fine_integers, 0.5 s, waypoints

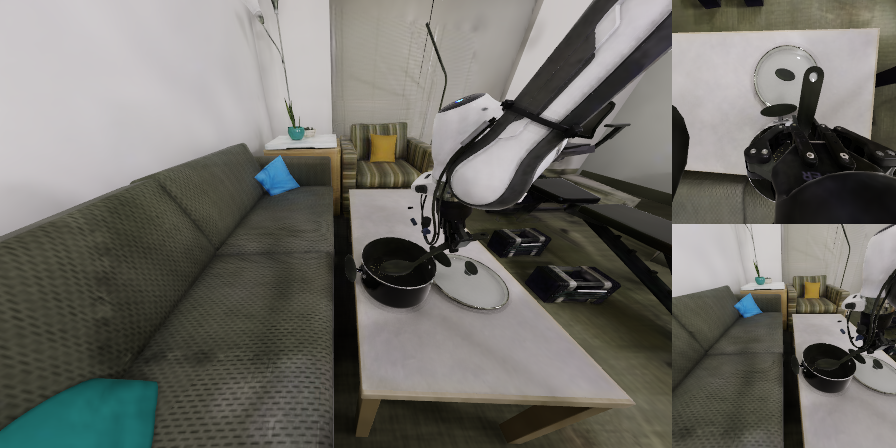R 616 91 192, 1 -30 -95, -98 19 -7, 27. Camera 273 466 526, 83 -13 -54, -17 -99 -1
61629,9084,19247,18570,-22759,3639,2652

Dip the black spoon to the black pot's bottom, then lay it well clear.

64245,10855,14934,17981,-21177,6278,44
